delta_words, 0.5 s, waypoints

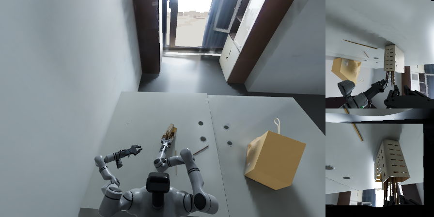R 35 1122 554, 20 50 85, -97 -3 24, 19. L -197 1122 464, 86 28 43, -47 7 88, 19. Camera 1349, 0 78 63, 100 0 0

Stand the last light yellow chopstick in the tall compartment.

R right 22 down 79 near 60 tipnear 8 cw 20 tipleft 26 open 1 L right 0 open 1
